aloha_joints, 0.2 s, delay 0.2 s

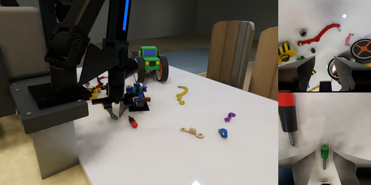R joints 21 128 28 17 -7 -55, 195 -148 16, 4 19 -98, -97 25 1, 28. L joints 10 64 30 -28 6 67, 249 278 224, 42 0 -91, 79 50 37, 37. Camera -146 -737 383, 56 74 -37, 79 -61 0
[0.174, 1.120, 0.516, -0.492, 0.098, 1.177, 0.43, 0.364, 2.226, 0.482, 0.299, -0.128, -0.965, 0.33]

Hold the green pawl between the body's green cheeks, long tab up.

[0.129, 1.189, 0.564, -0.499, 0.084, 1.016, 0.44, 0.350, 2.086, 0.453, 0.191, -0.125, -0.971, 0.34]
